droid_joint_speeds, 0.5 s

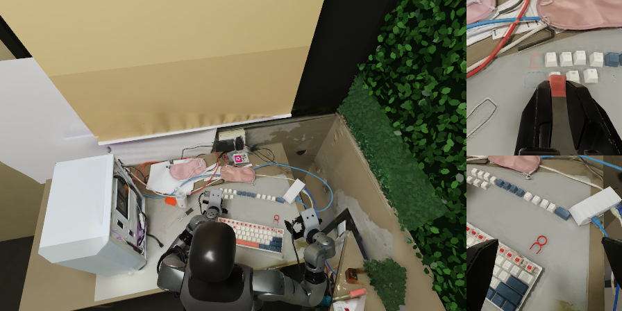R joints -9 -46 -47 -39 9 80 76, 241 -266 195, 71 36 -60, 42 -91 -5, 82. L joints -38 18 -25 -11 -57 50 54, 352 47 70, 79 -8 -60, -10 -99 0, 13. Camera -83 -43 1145, 52 3 -85, 7 -100 1

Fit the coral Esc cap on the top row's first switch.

[0.00, 0.00, 0.00, 0.00, 0.00, 0.00, 0.00, 0.00, 0.52, -0.04, -0.29, -0.48, 0.10, -0.04, 0.27, 1.00]
